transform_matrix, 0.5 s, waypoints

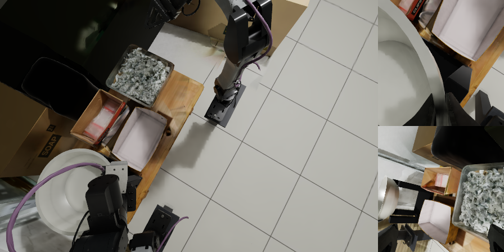R 306 -322 702, 46 75 -47, 23 -61 -76, 80. L 161 154 655, 43 -18 -89, -82 -49 -29, 8. Camera 5 -1 1260, 8 -16 -98, -88 -47 0
right matrix: 0.859 0.228 0.458 0.306 -0.239 -0.612 0.754 -0.322 0.452 -0.757 -0.471 0.702; gripper: 0.080
left matrix: 0.381 -0.820 0.428 0.161 -0.852 -0.491 -0.183 0.154 0.360 -0.294 -0.885 0.655; gripper: 0.008

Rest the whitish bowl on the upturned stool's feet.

right matrix: 0.859 0.229 0.458 0.306 -0.239 -0.612 0.754 -0.321 0.453 -0.757 -0.471 0.702
left matrix: 0.400 -0.812 0.425 0.159 -0.848 -0.504 -0.165 0.156 0.348 -0.294 -0.890 0.643; gripper: 0.000
